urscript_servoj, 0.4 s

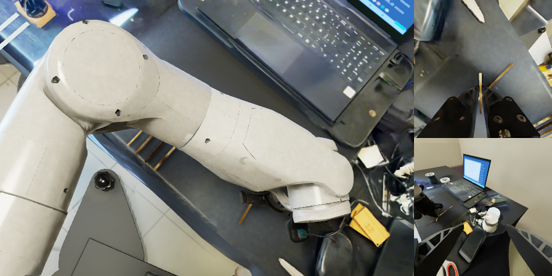R joints -132 -62 167 -130 18 50 76, 250 -417 250, 76 26 -60, 35 -94 3, 82. L joints 0 -89 24 -92 -6 29 -65, 315 -94 35, 6 3 -100, -47 88 0, 3. Camera 138 50 862, 27 1 -96, 32 -94 8
servoj([-2.3112, -1.0859, 2.9175, -2.2686, 0.3212, 0.8693, 1.3230]) # right
rq_move(0) # right
servoj([0.0047, -1.5492, 0.4133, -1.6063, -0.1116, 0.4993, -1.1413]) # left
rq_move(245) # left

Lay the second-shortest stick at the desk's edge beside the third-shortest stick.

servoj([-0.0270, -1.4900, 0.4196, -1.6754, -0.0933, 0.4409, -1.1356]) # left
rq_move(255) # left
